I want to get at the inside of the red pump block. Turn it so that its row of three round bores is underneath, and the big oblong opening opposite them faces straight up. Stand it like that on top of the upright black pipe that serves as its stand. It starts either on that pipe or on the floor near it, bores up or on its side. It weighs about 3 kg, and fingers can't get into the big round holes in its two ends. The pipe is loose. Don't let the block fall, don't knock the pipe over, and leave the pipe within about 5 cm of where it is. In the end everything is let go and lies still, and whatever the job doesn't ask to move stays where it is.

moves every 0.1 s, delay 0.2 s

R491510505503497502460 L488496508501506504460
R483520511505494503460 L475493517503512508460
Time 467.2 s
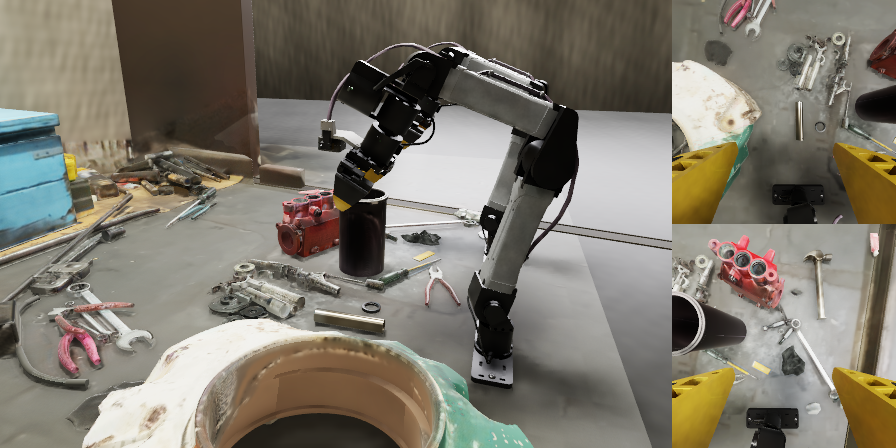C520 R550571590459590514530499595094 L508568461456588515532500595094

R486519509505493502466 L475493517503512508466
R487517508507491503483 L474491522504515510483
R483518510509490505492 L471486527504518513492
R488515507507492504500 L477487526503517511500
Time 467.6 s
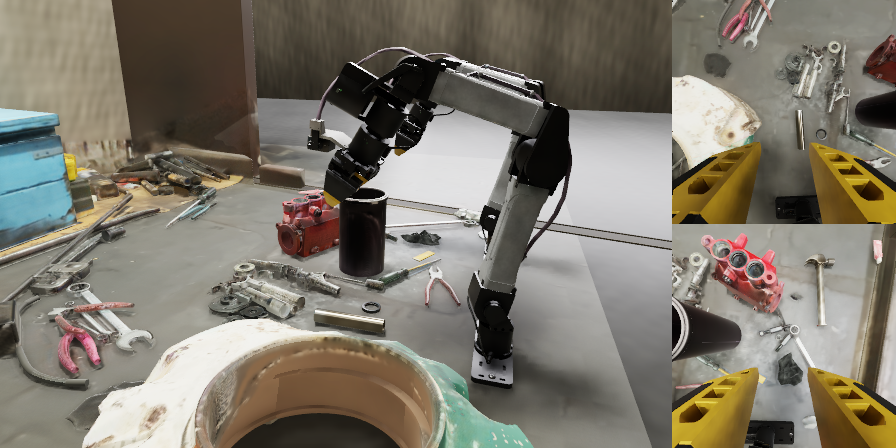C520 R545577593456589516526496597043 L501568463452586519537500593043

R490513506508491503500 L476490528503519510500
R486512509511490506500 L471486530503520513500
R489510507509491505500 L476485527503518512500
R492511506510490504500 L476485530503519512500
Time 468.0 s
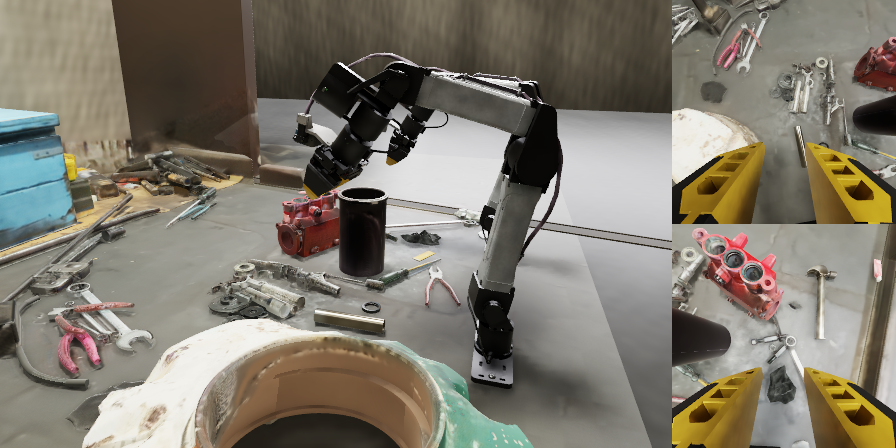C520 R539585597451585518518489598039 L492567469447580528550502587039

R488510508512490505500 L472481532503520515500
R491507506510491504500 L476481529503518514500
R492508506511491504500 L477485531503519513500
R488508508514490505500 L473483534503520516500
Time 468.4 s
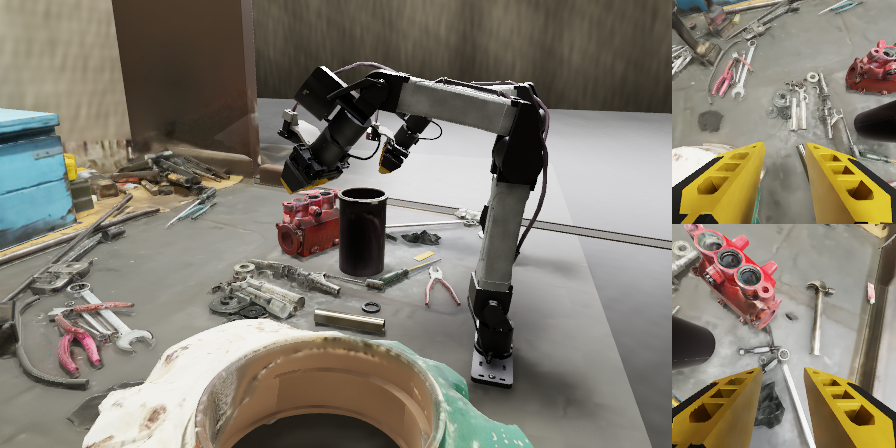C520 R535591599446581522509480598039 L483568476445574538562506578039

R492507505512492504500 L478483530503518514500
R493507505512492503500 L479487532502519513500
R490506506514491505500 L476485535503520516500
R492503505512492504500 L480484531503518515500
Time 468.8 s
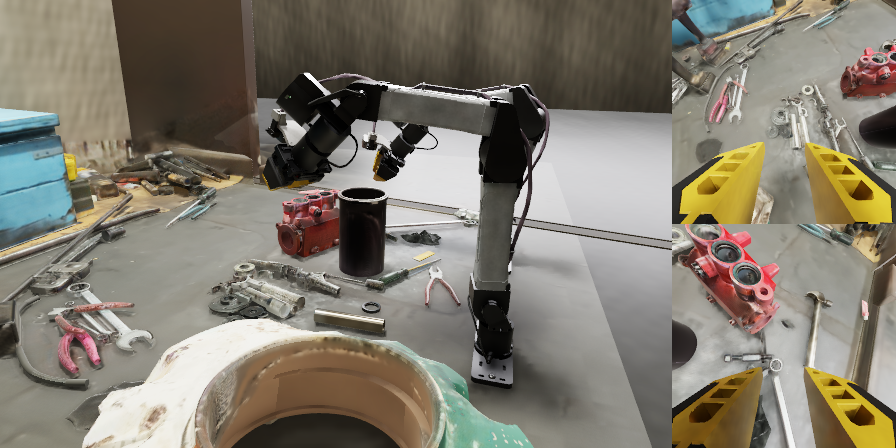C520 R531596602440576525502470595039 L475568483444568547572511569039

R494504503513492503500 L482488533502519514500
R490504505516491504500 L478487536502520517500
R493503503513493503500 L483486531502518515500
R493504501513492502500 L484491533502519514500
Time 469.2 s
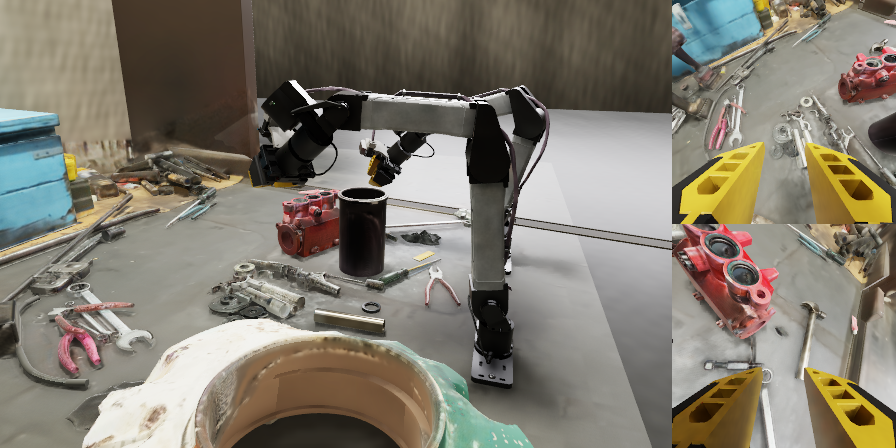C520 R527599604434569529497458591039 L467569490444561557579519558039

R490504502515492504500 L481489536503520517500
R492503500512493502500 L486487531503517515500
R493507499512493501500 L489493533503518515500
R490506500515492502500 L486491536503520518500
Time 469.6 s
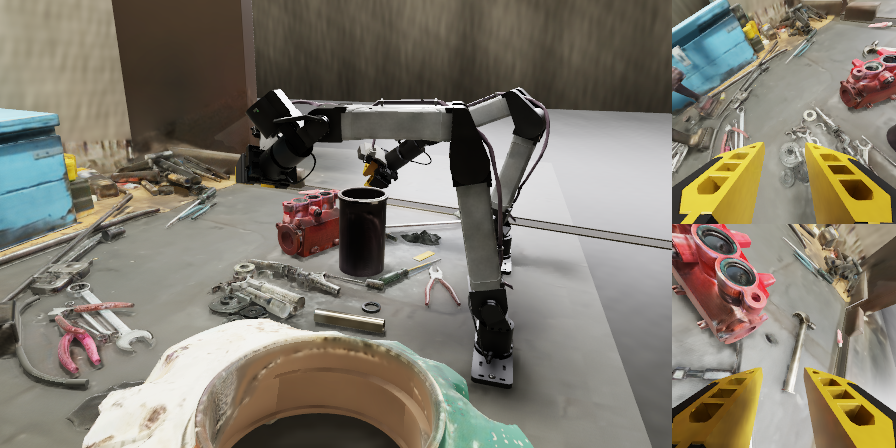C520 R524601606429562534493446584039 L460571498447554566585528546039

R490509499517492502500 L485497542503523519500
R491512498517492501500 L486503544503524519500
R492510497517492501500 L489502543503524520500
R492509497517493501500 L492499542504524522500
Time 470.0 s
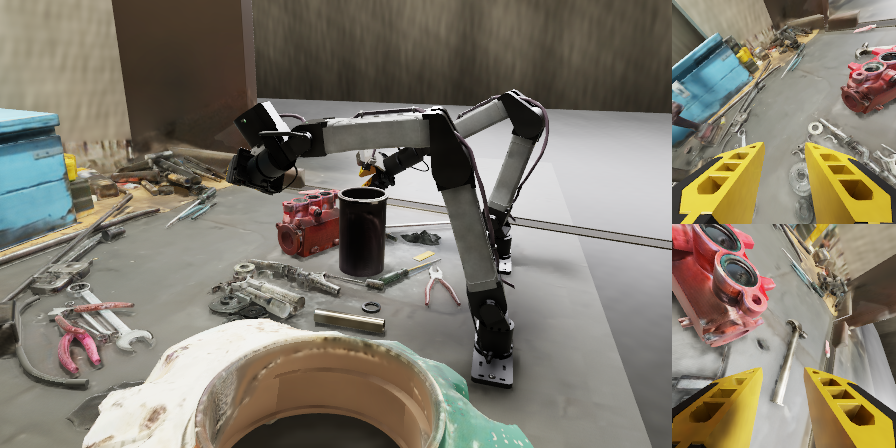C520 R521603607423552537490433574039 L453574508451544575586540532039

R493508496517493501500 L495498541504524523500
R494508496517493501500 L498500540504523522500
R495508496516494501500 L501502539504523522500
R496507495516494501500 L502504538505523522500
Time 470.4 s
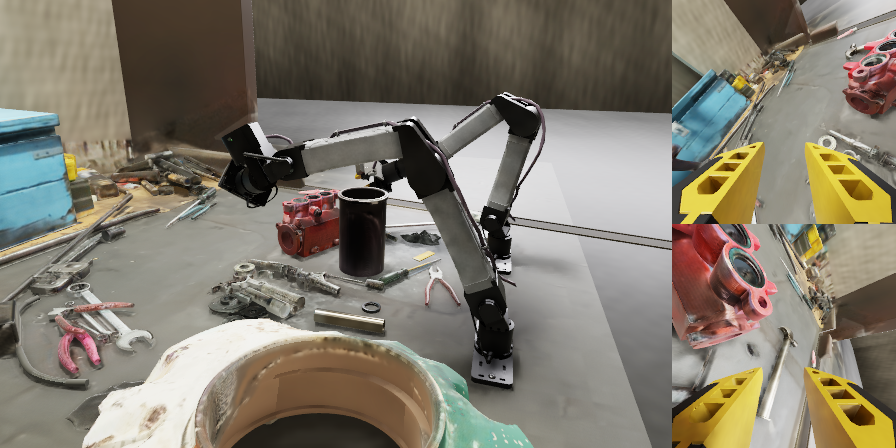C520 R518605607418541540489421560039 L448580519460534585582555517039

R497507494516495501500 L505505536505523523500
R497506493516495501500 L507506534505522522500
R498506492515496501500 L510507533505522522500
R499505493514496501500 L512507532506522523500
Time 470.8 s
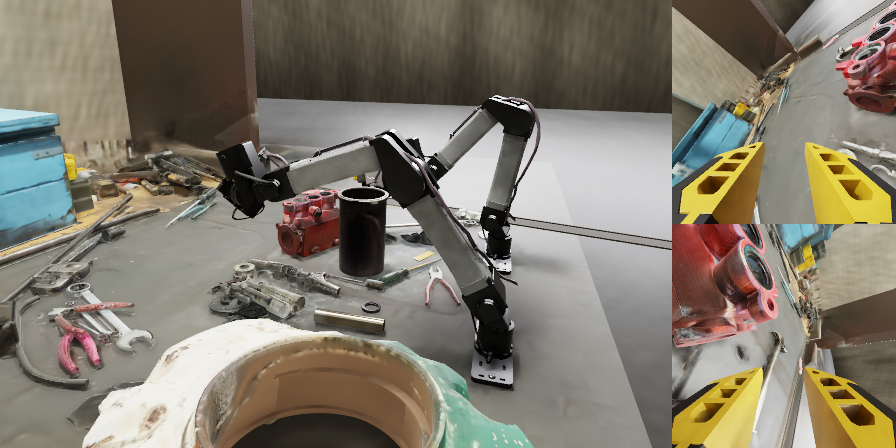C520 R517606606414530541490411545039 L447586529472523593571570504039

R500505493514497501500 L514508530506522523500
R500504492514497501500 L516510529506521522500
R500505491513497501500 L518511527506521523500
R501504492513497501500 L519512525506521523500
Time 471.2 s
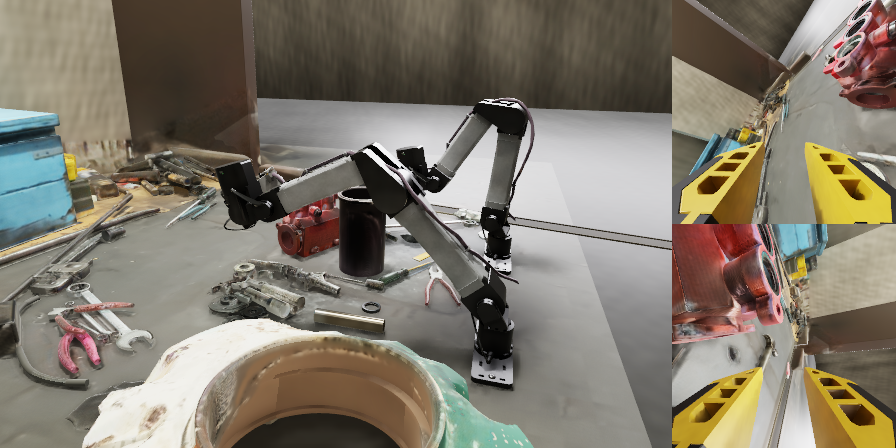C520 R517607605412520542492405530039 L448592537486514598556583496039

R501504492512497501500 L521513523506521523500
R501504491512497501500 L522514522507520523500
R501503491511497501500 L522513520507519522500
R500503491510497500500 L522512518506518519500
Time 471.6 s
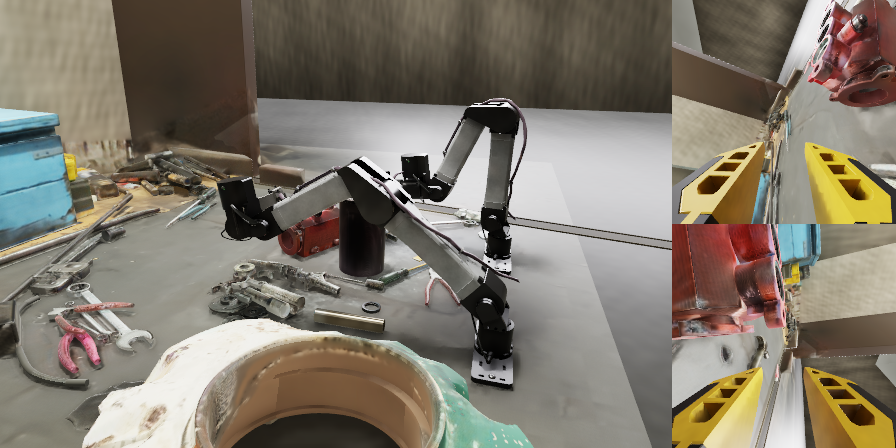C520 R517607603410511542495402517039 L452599543501507600536593493039

R500503492508498500500 L519508515506516517500
R497502493507498501500 L517504512505513515500
R496502495505498501500 L514503511504511512500
R496502496504498500500 L512501510504509511500
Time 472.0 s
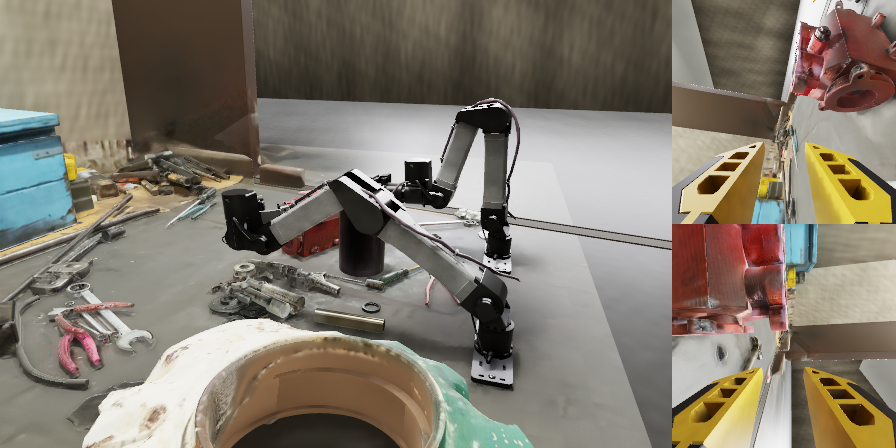C520 R518607601409506541497400507039 L457605548515503599519598494039

R496500496503499500500 L511501510504508510500
R496498496503498501500 L510502510503507509500
R495498497503498502500 L510502510503507508500
R495498497503498502500 L509501510503507509500
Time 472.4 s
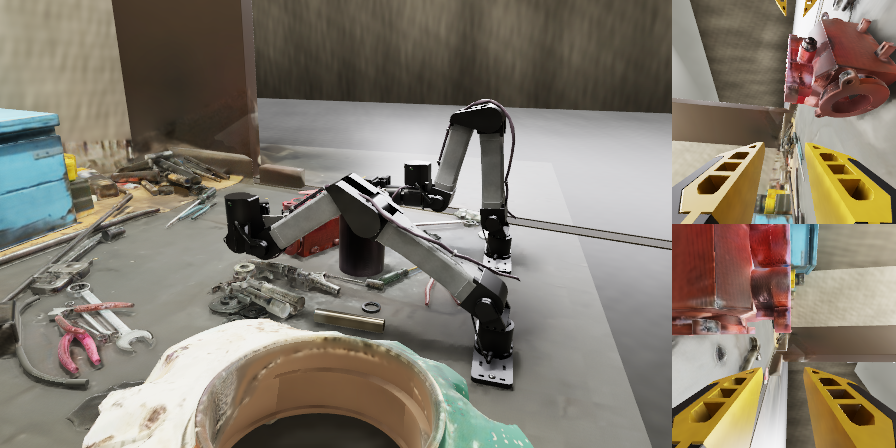C520 R517609601409505540497400504039 L460607549521501598511599496039

R495498497503499501500 L508500508503506507500
R496496497 L506498507502505506500
R496495497 L504497506502504504500
R496495497 L503497505502503504500
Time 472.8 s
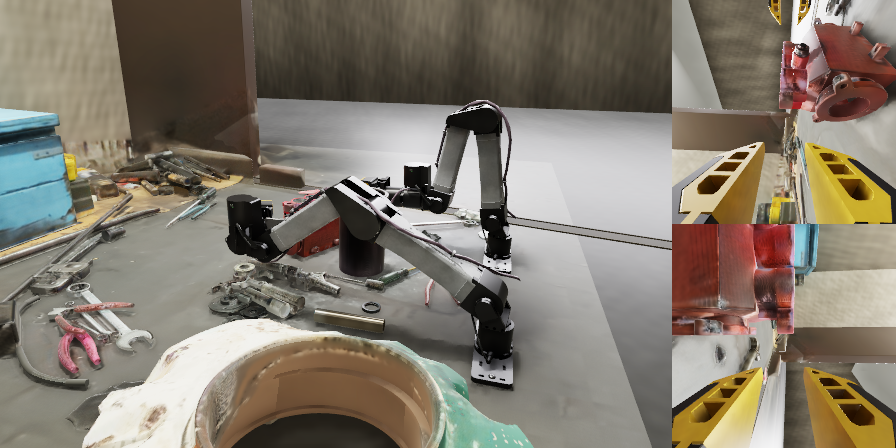C520 R517609601408504540497400502039 L462608551524501597506600498039

R496495497 L503497505501503503500
R497496498 L503498505501503501500
R497496500 L503498505501503502500
R498496501 L503500503
